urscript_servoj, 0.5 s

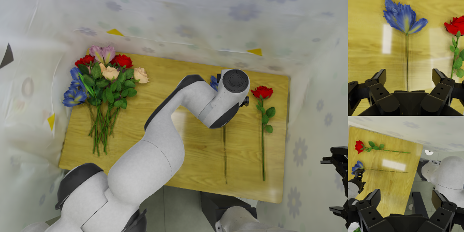R joints -2 -52 -5 -115 -5 64 36, 196 -370 596, 0 0 -100, -100 -2 0, 85. L joints -50 39 0 -83 -5 130 -87, 476 -278 174, 4 -15 -99, -9 -98 15, 79. Camera 250 -54 1112, 20 -1 -98, -6 -100 0
servoj([-0.0411, -0.9007, -0.0952, -2.0128, -0.0900, 1.1194, 0.6247]) # right
rq_move(0) # right
servoj([-0.8657, 0.6728, -0.0076, -1.4548, -0.0821, 2.2653, -1.5201]) # left
rq_move(18) # left

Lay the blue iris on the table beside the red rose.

servoj([-0.8666, 0.6901, -0.0058, -1.4468, -0.0809, 2.2619, -1.5205]) # left
rq_move(0) # left
